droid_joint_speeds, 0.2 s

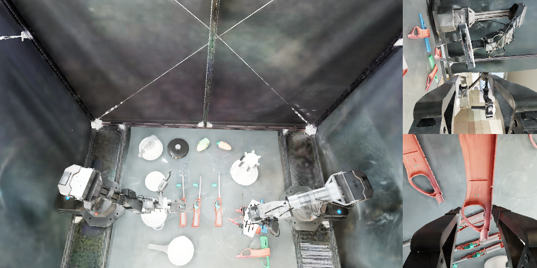R joints 13 -8 43 2 43 -148, -77 -168 78, -8 19 -98, -93 33 14, 38. L joints -11 4 64 -12 -68 -83, -36 60 177, 1 -100 0, -1 0 100, 37. Camera -206 45 1264, 42 -2 -91, 2 -100 3

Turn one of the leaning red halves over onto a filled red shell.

[-0.22, -0.32, 0.33, -0.02, -1.14, 0.87, 0.50, 0.00, 0.00, 0.00, 0.00, 0.00, 0.00, 0.39]
